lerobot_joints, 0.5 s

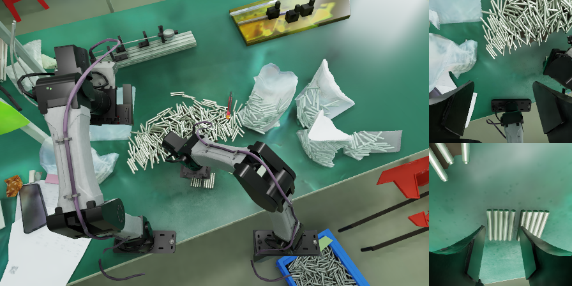R joints 54 113 77 -46 12 58, 224 68 23, 25 -1 -97, -8 -100 -1, 49. L joints 11 86 110 -86 6 10, 280 274 310, 48 -1 -88, -1 -100 1, 87. Camera -105 -15 913, 46 2 -89, 1 -100 -2
{"right_j1.pos": 54.0, "right_j2.pos": 113.1, "right_j3.pos": 77.0, "right_j4.pos": -45.8, "right_j5.pos": 12.1, "right_j6.pos": 57.8, "right_grip.pos": 57, "left_j1.pos": 11.4, "left_j2.pos": 85.5, "left_j3.pos": 109.6, "left_j4.pos": -86.1, "left_j5.pos": 6.1, "left_j6.pos": 10.4, "left_grip.pos": 100}

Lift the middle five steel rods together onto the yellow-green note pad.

{"right_j1.pos": 54.8, "right_j2.pos": 112.8, "right_j3.pos": 78.5, "right_j4.pos": -46.8, "right_j5.pos": 12.9, "right_j6.pos": 59.1, "right_grip.pos": 57, "left_j1.pos": 11.4, "left_j2.pos": 85.5, "left_j3.pos": 109.6, "left_j4.pos": -86.1, "left_j5.pos": 6.1, "left_j6.pos": 10.4, "left_grip.pos": 100}
